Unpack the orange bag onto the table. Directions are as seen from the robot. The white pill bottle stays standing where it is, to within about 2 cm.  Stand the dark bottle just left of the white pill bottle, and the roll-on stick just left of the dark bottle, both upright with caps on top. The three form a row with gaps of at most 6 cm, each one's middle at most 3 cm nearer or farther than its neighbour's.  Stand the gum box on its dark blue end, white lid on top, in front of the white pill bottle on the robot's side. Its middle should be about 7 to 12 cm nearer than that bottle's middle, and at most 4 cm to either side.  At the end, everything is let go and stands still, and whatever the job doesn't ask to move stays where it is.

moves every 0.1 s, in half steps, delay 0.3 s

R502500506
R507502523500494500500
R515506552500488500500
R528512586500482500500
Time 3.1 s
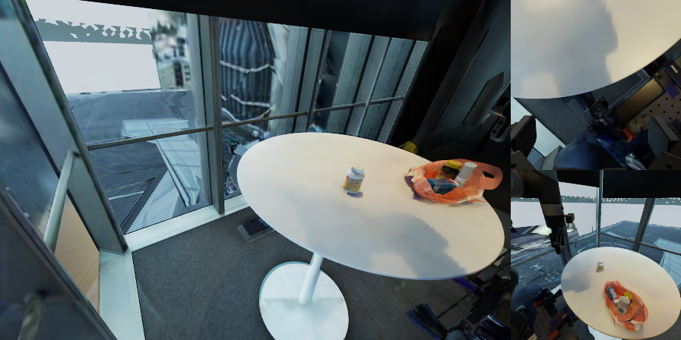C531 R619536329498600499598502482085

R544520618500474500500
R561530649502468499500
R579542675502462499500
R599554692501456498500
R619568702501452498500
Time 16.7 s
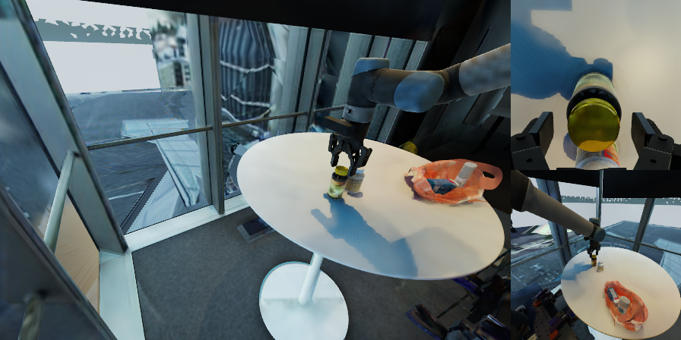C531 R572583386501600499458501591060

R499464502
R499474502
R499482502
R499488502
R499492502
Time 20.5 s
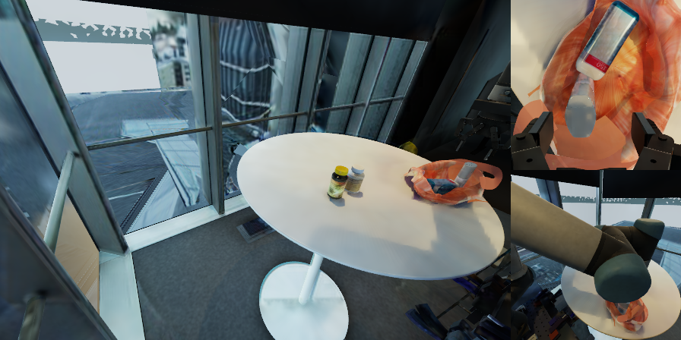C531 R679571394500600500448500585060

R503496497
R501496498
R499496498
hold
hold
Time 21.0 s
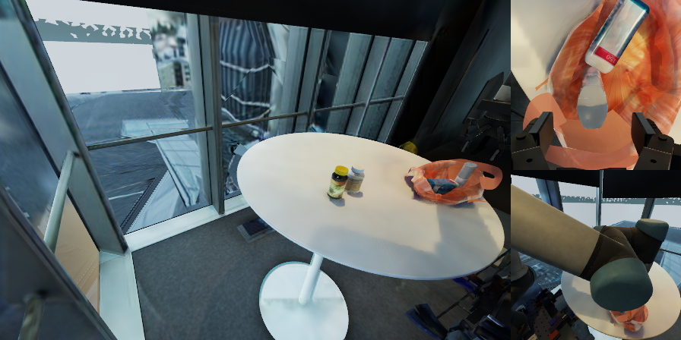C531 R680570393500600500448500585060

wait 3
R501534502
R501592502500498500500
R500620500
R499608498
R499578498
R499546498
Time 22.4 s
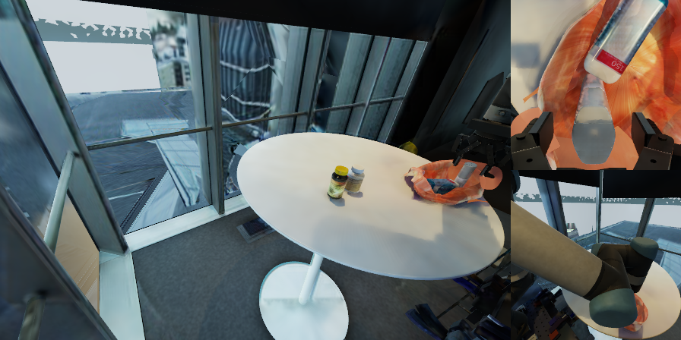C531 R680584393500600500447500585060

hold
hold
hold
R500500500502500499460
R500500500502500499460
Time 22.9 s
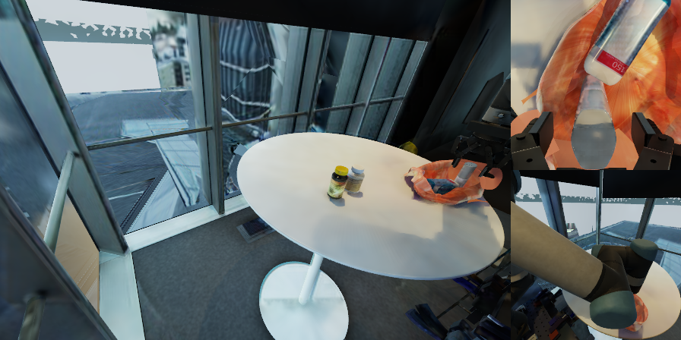C531 R680585393500600500447500585060

R500500500502500499460
R500500500
R500500500500500500460
R500498500500500500467
R500498500500500500477
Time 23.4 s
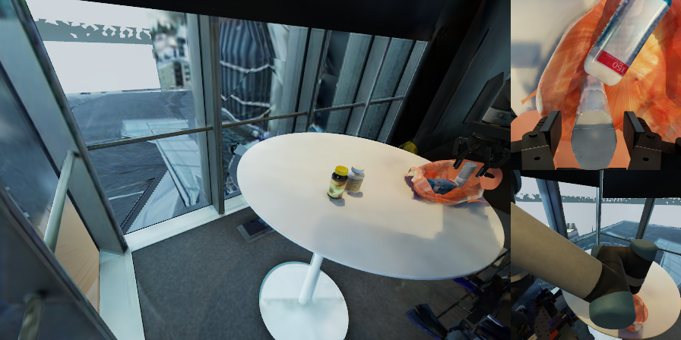C531 R680586393500600500447500585033

R500498500500500500477
R501482504500500500477
R502438508
R503380510
R502326508
R500302500
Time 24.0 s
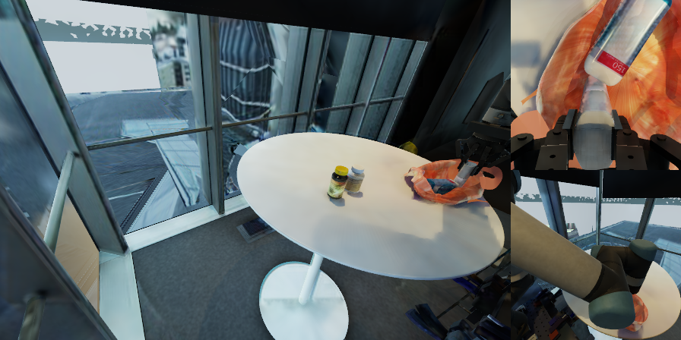C531 R680585393500600500447500585023

R498322494
R496370495
R496418495
R499454498
R500476500
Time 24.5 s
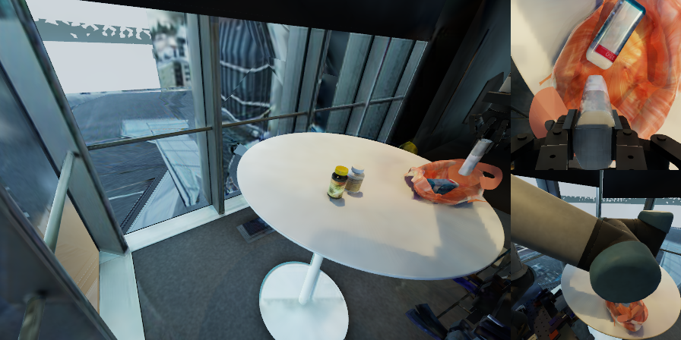C531 R680560393500600500447500585023

R501488502
R501492502
R501496502
hold
hold
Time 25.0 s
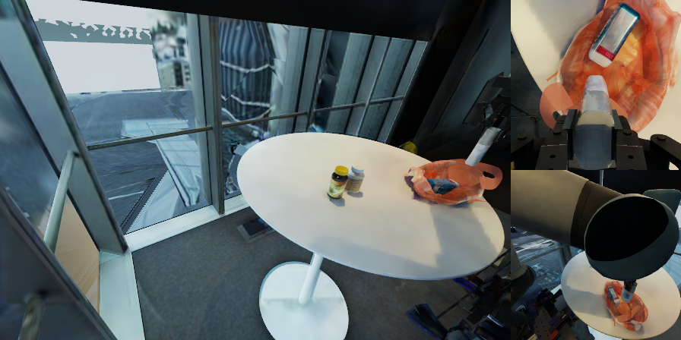C531 R680555393500600500447500585023

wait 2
R489502503500498500490
R456500513500492500490
R404500527500482500490
R343500541500472500490
R278500546500460500490
R218500541498452501490
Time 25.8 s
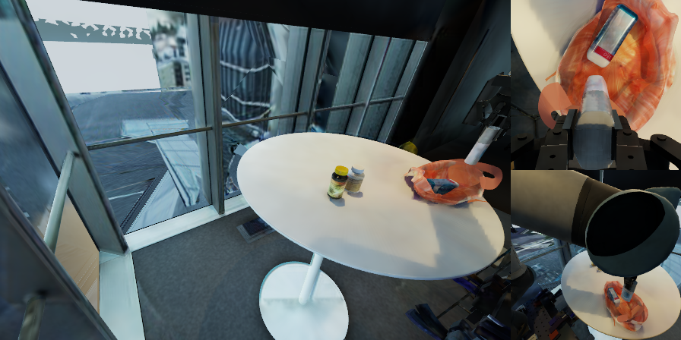C531 R677554394500600500445500584023

R264502529498460501490
R228504513498456501490
R298504502498468501490
R253506484498460501490
R211506461498454501490
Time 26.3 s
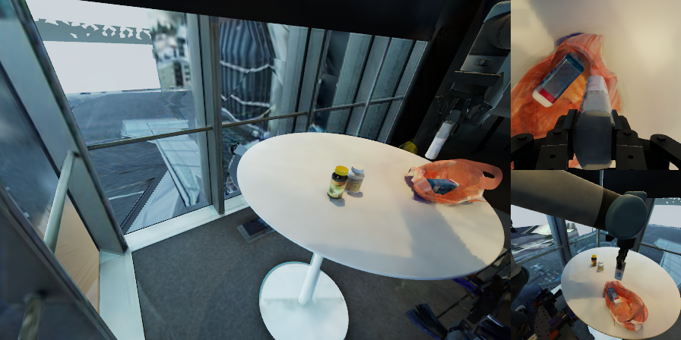C531 R644553400500600500429500571023

R261506461500462500490
R227506438500456500490
R300508447500468500490
R275508425498464501490
R263510406498460499490
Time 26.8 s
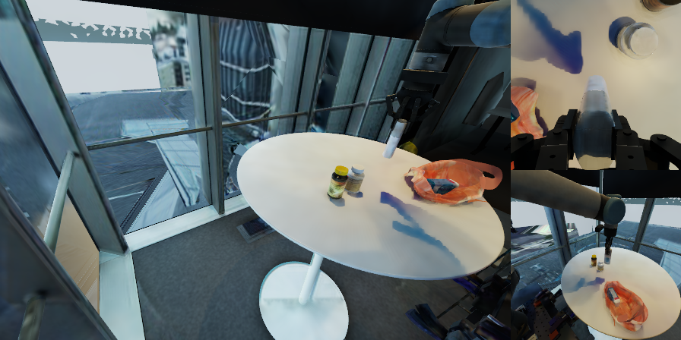C531 R606553397500600501416500554023

R309508419498468499490
R310508409498468499490
R333508410500472500490
R364508424500478500490
R406508443500484500490
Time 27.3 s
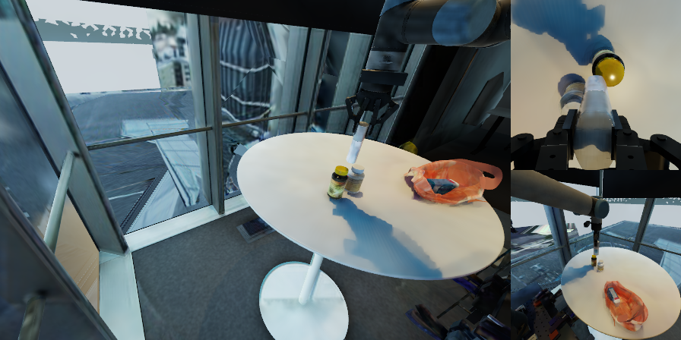C531 R574554386500600500407500538023

R442508465500490500490
R470508482
R485508492
R493506496
R496506499
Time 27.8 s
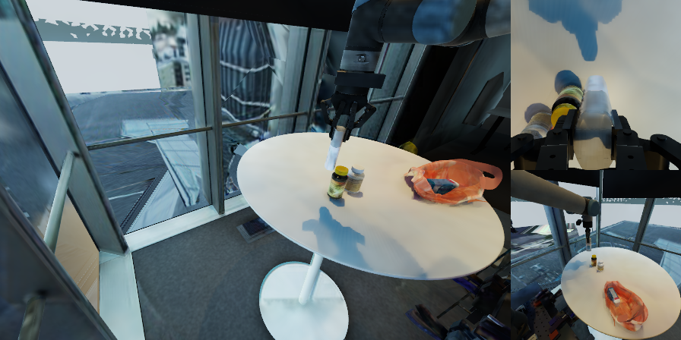C531 R558554377500600501404499529023

R498506499
R498504501
hold
hold
hold
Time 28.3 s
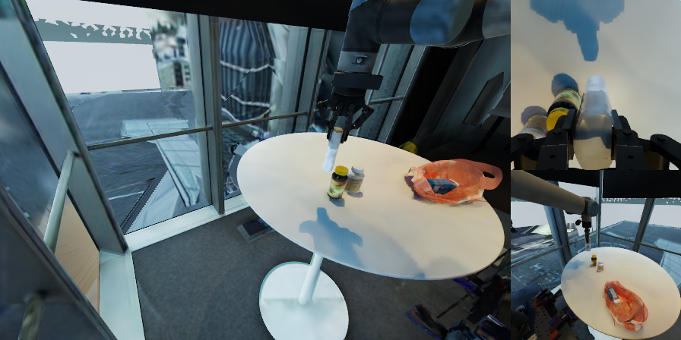C531 R557554376500600501404500528023

R499536504
R498618507
R501696502
R503716497
R506674492
R506616492
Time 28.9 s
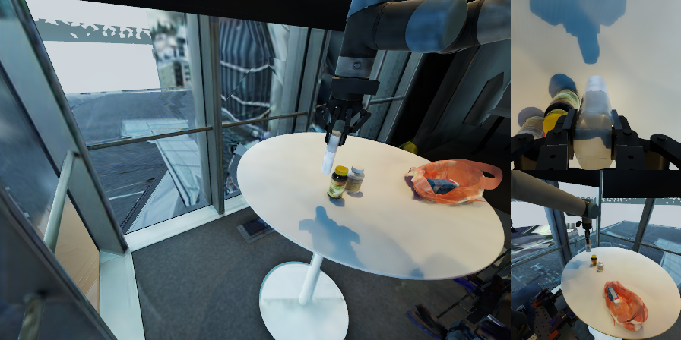C531 R556562377500600501404499528023

R506566492
R505534494
R503516497
R503510497
R503504497
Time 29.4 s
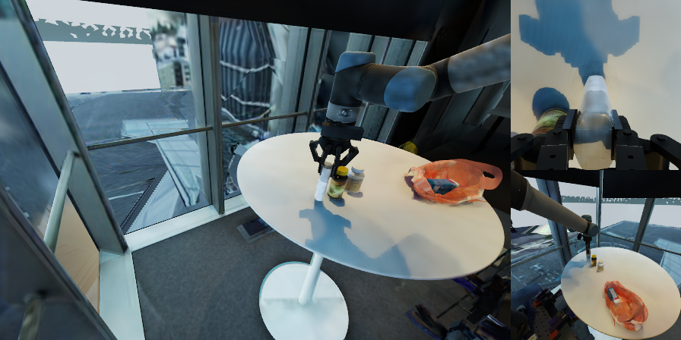C531 R556583377500600501404499528023

hold
hold
hold
hold
R501504502
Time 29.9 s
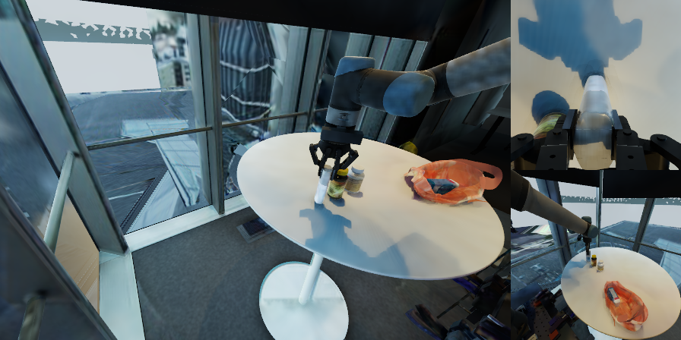C531 R557584376500600500404500528023

R501510502
R501512502
R500514500
R500512500500500500535
R500508500500500500535
R500506500500500500535
R499504502500500500535
R499502502500500500530
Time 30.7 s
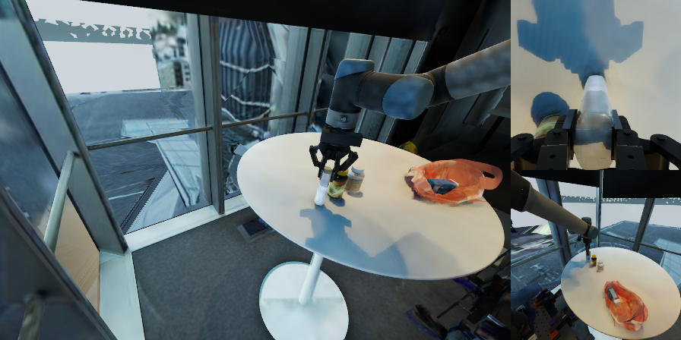C531 R557586376500600500404500528023

R498502501500500500515
hold
hold
hold
hold
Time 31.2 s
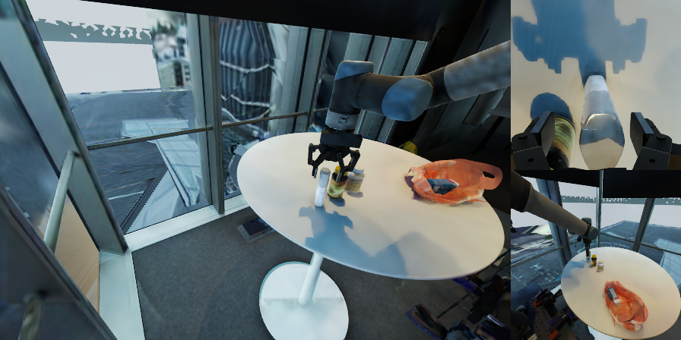C531 R557586376500600500404500528058

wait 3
R500486500
R500474500
R500464500
R500454500
R500450500
R500446500
R500444500
R502444499
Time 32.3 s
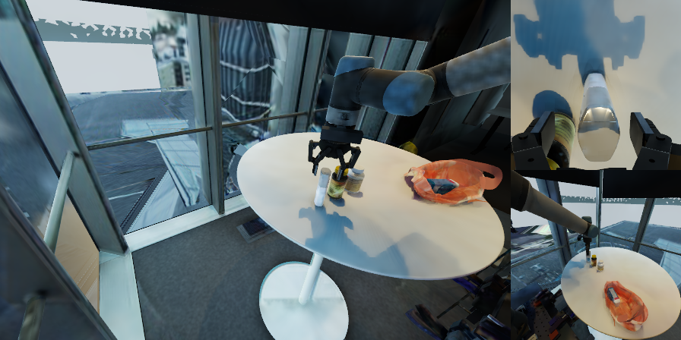C531 R557583376500600500404500528058

R502452499
R501466498
R502476499
R502484499
R500490500
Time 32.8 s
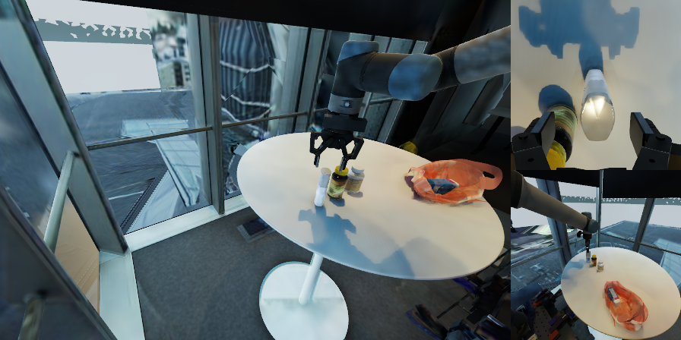C531 R557576376500600500404500528058

R500492500
R500494500
R502494499
R502496499
hold
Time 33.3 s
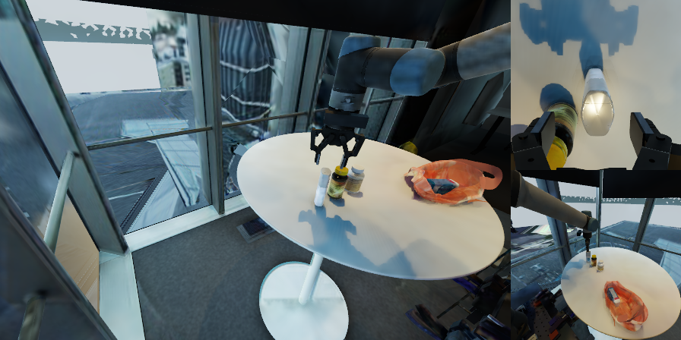C531 R557574376500600500404500528058

hold
hold
R512504505498504501500
R541508519492512502500
R587516541487526506500
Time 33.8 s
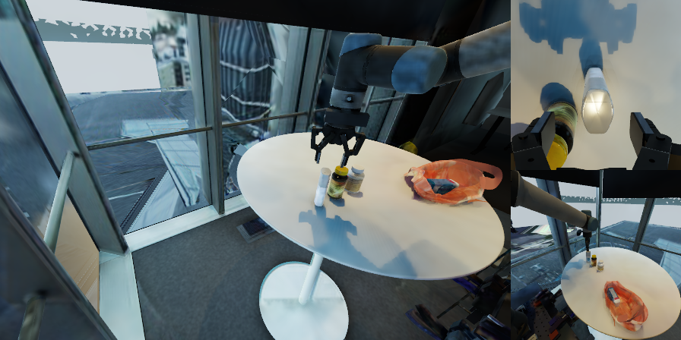C531 R557573376500600501404499528058

R642522562480542510500
R698528576474558516500
R749532584469574522500
R705526564474562518500
R730526558473572523500
R752524548471580528500
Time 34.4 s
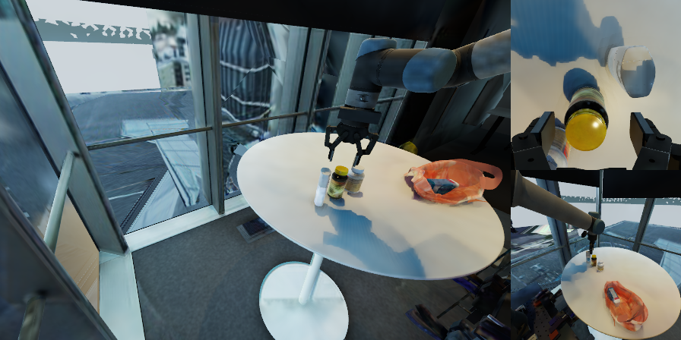C531 R576576385494600492411498546058

R705518535477564521500
R731518527475576528500
R746514514476582532500
R698512507481568527500
R712508497482574530500
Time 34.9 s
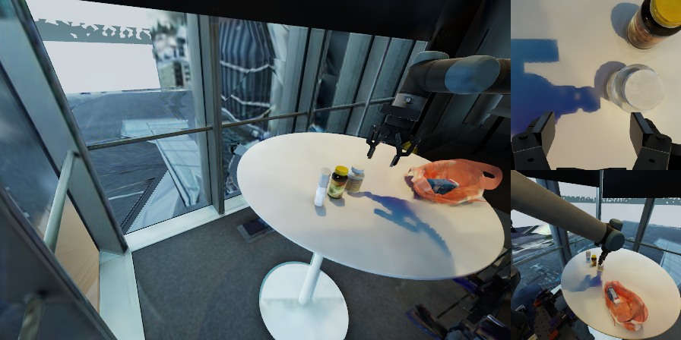C531 R610579393477596484434497575058

R716506488483578532500
R719504478485582534500
R709502473487580533500
R679500471490570530500
R632500475492552523500
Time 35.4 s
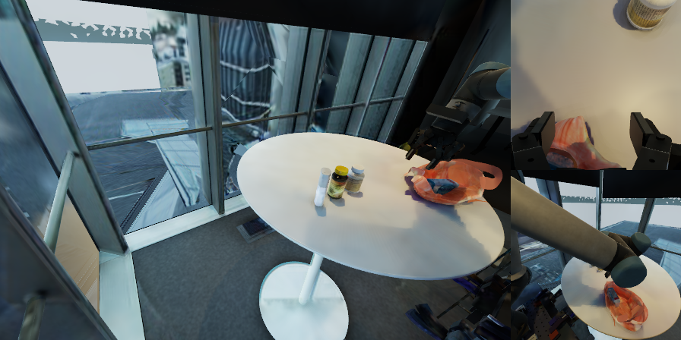C531 R643580394457589488469498595058

R587500482496534516500
R549500489497520509500
R525500493497510505500
R511502497499506502500
R503502497
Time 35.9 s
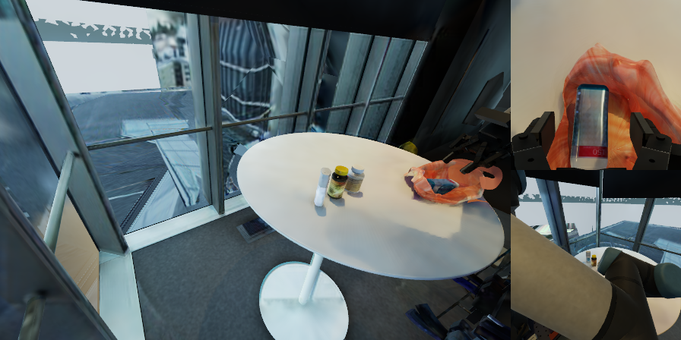C531 R665580390444583499498499600058

hold
hold
hold
hold
hold
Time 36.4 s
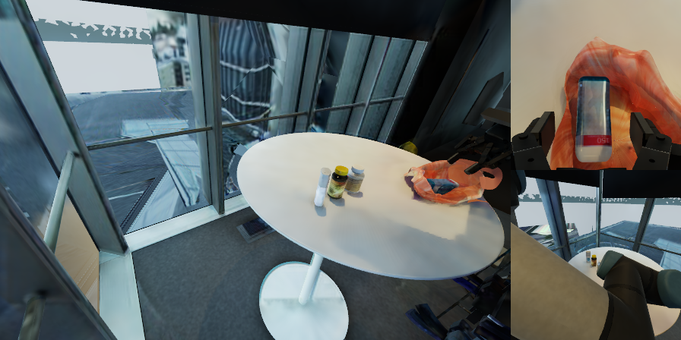C531 R667580390443582500500500600058

hold
R494522502
R476572505
R459618502
R452630500
R460606497
R470572497
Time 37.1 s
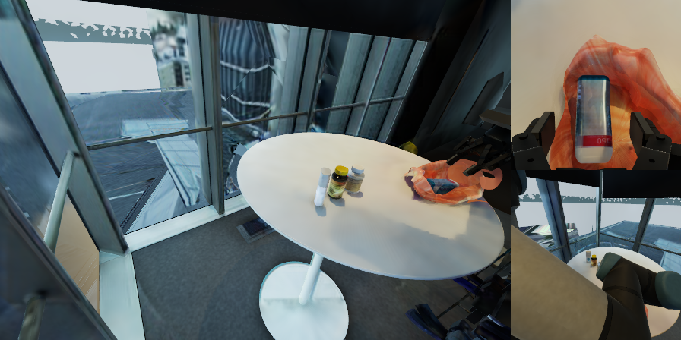C531 R665585390443582501501500600058

R480540498
R489522497
R493512498
R496508499
R496506499
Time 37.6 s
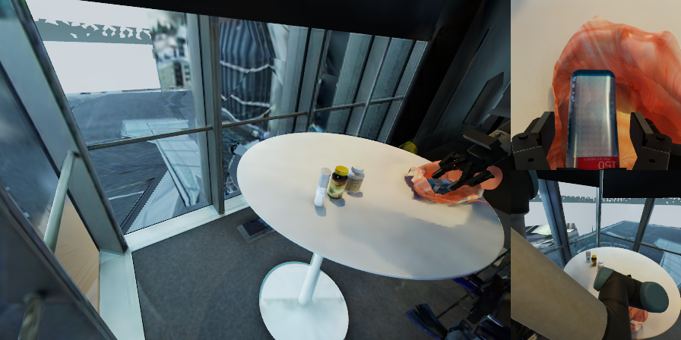C531 R661597390443582501501500600058

R498504501
hold
hold
hold
hold
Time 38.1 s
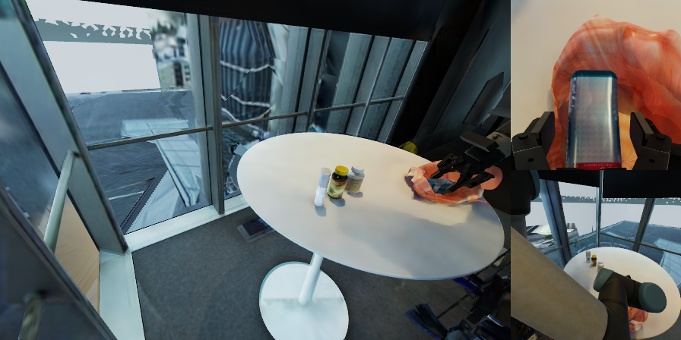C531 R660598390443582500500500600058

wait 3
R500498500500498500460
R500500500500498500460
R500500500500500500460
hold
R500502500500500500460
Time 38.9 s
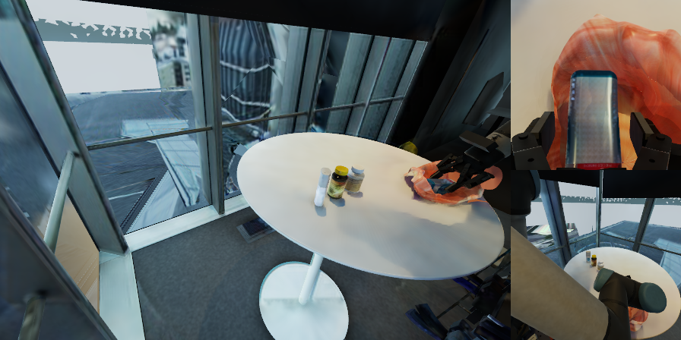C531 R660598390443582500500500600058

R500502500500500500464
R500502500500500500464
R500502500500500500464
R502468501499498490490
R506386505498492467490
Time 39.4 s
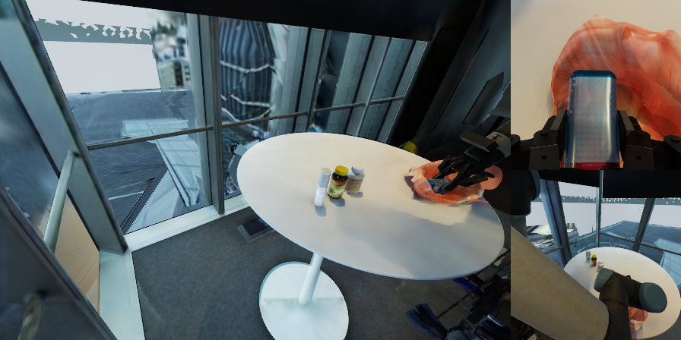C531 R660598390443582500500500600037

R505300503500490444490
R504270499502492437490
R501308496503494449490
R500366494504498465490
R498422494503498482490
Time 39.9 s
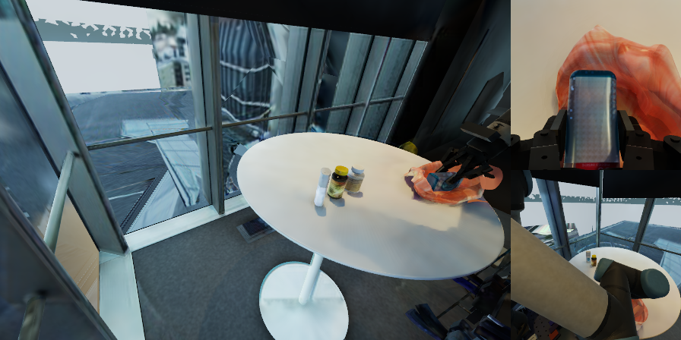C531 R661584390455589497497501600036

R499460498502500491490
R499478498
R500488500
R500492500
R500496500
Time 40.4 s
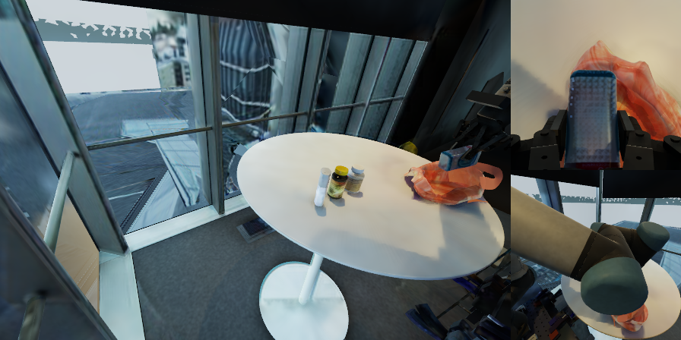C531 R661569390469595498496501600036

hold
hold
hold
R489506497503492495490
R460516485507474481490
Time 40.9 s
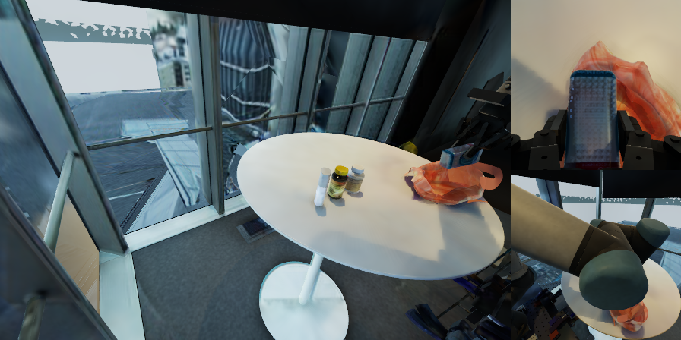C531 R661567390469595498496500600036

R422528469516446462490
R383536451526418442490
R355534435536398425490
R343522422542386416490
R345506415546388415490
R365490417544400422490
R396484431537424441490
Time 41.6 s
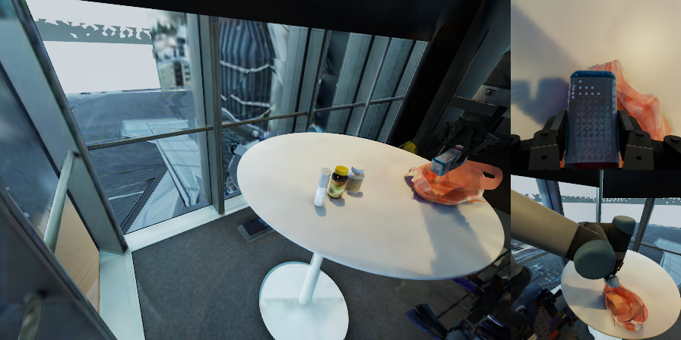C531 R646572384495600504460495591036

R433486451526450461490
R462492470516470476490
R480496483509484487490
R491500490504492493490
R496502495
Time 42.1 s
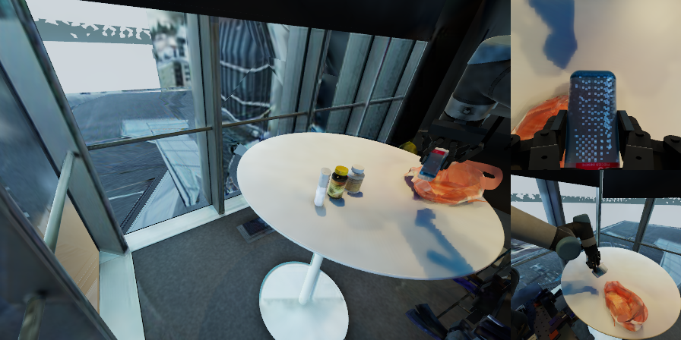C531 R629570374521594526424499565036

R499504496
R501504498
R501502498
hold
R497508503501502498490
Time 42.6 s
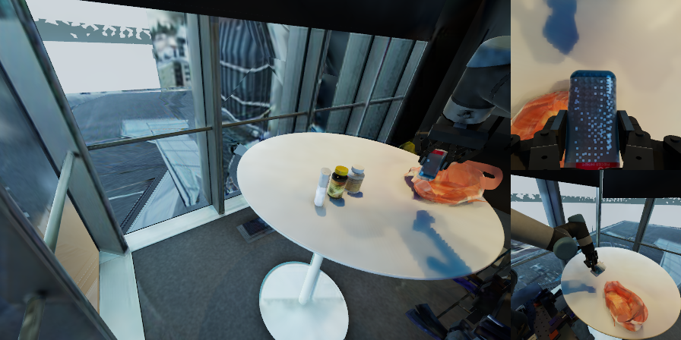C531 R628570373523593529422500563036

R484526515505502490490
R463554530514502477490
R435582540525504465490
R408606542537504456490
R384618531550504452490
R370620512558502451490
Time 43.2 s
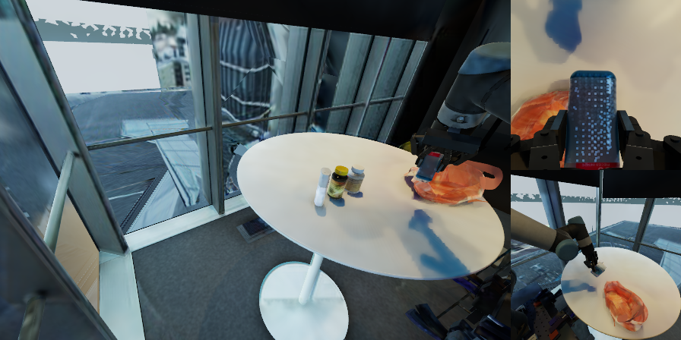C531 R626574375529590532422503563036

R367612490564500456490
R381594471561498465490
R407570467549498475490
R438546473535498485490
R461528482521498492490
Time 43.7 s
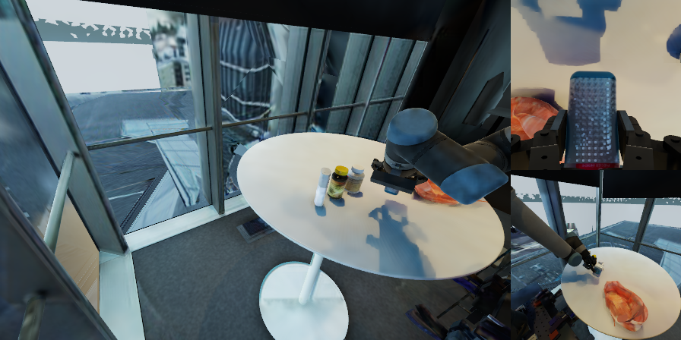C531 R608591378550569553424505565036

R479514492511500497490
R489508497
R494504502
R497504503
R499502502
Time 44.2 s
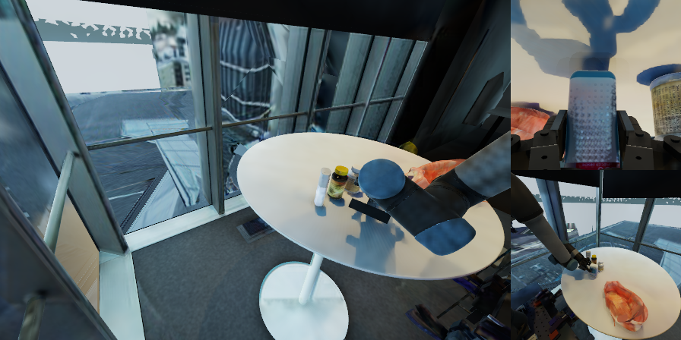C531 R601596374553557563424500565036

R499504502
R501504502
R500506500
R500506500
R500508500
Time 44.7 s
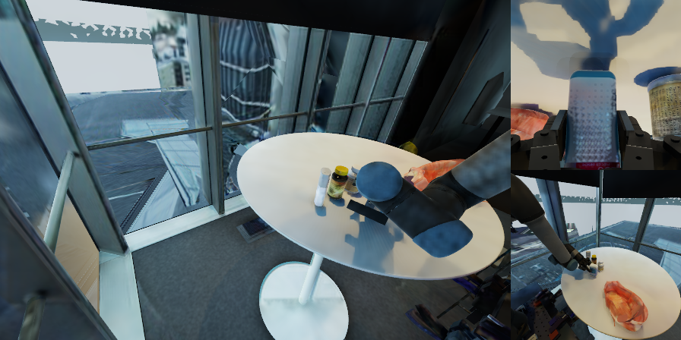C531 R600597374554556563424500565036

R500506500
R502506499
R502506499
R502506499
R502506499
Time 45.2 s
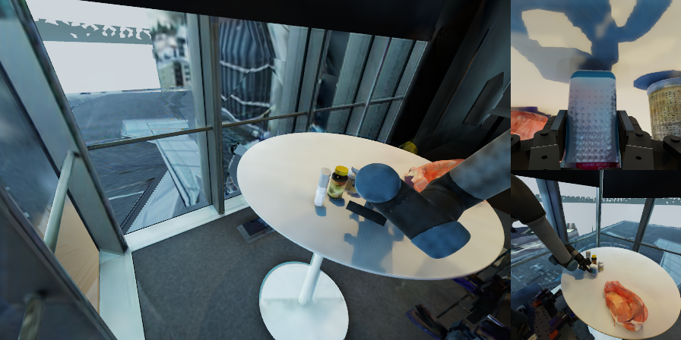C531 R600598374554556563424500565036

R502504499
R502502499498500501526
R502502499498500501526
R502502499498500501526
R502500499500500500526
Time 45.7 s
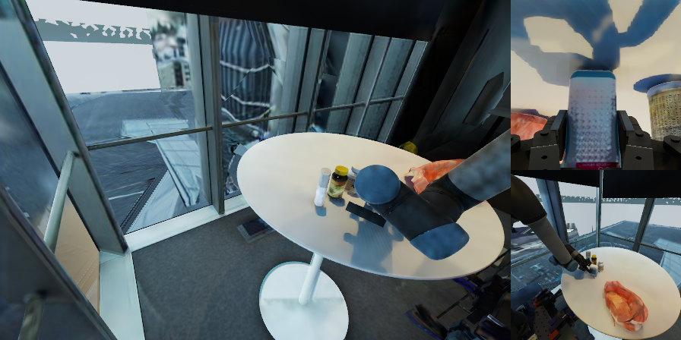C531 R600599374553556563424500565036

R502500499500500500523
R502498499500500500508
hold
hold
R494488495
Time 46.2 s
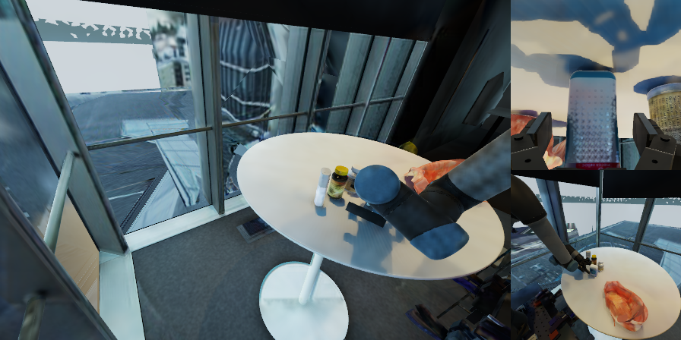C531 R600599374553557563424500565062

R483462484
R466430470
R455400453
R452386443
R459396447
R470424461
R480452477
